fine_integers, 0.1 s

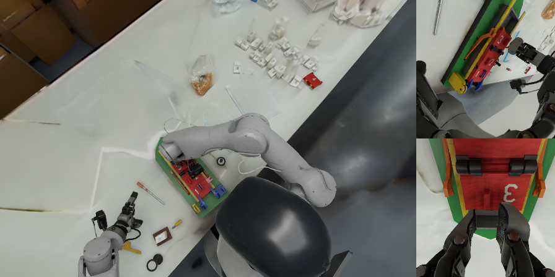R 452 -32 122, -2 0 -100, 14 99 0, 25. L 429 233 237, 29 -59 -75, 47 -59 66, 119. Camera 209 44 1186, 20 -22 -95, -74 -68 0
45150,-3156,12235,-2143,-31129,30,2460,42880,23291,23745,23052,7383,1367,11915

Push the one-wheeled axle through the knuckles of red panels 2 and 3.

45329,-3189,13849,-2126,-31182,25,2558,42876,23294,23729,23037,7398,1361,12013
